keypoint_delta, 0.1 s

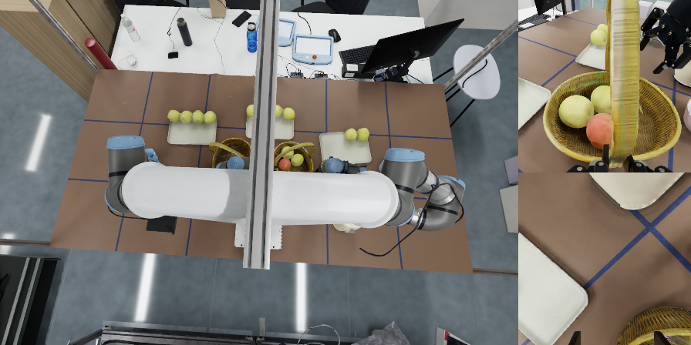R 348 1474 475, 1 96 30, -72 21 -66, 86. L 85 1459 482, 68 70 20, 35 -7 -94, 22. Camera 1587, 0 96 29, 100 0 0

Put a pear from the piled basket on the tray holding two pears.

R474480453460493529507504483 L500500500492501520508498480
